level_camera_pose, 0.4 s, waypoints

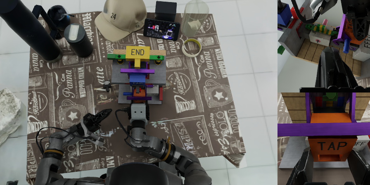R -13 809 198, 3 40 92, 100 -1 -3, 44. L -122 753 145, 83 -23 51, 29 96 -5, 0. Camera 873, -2 96 27, 100 2 0
R497702299503540592600499497044 L470688286583477551529596495000

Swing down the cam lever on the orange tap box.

R497702299503540592600499497000 L476690290583477551529596495000
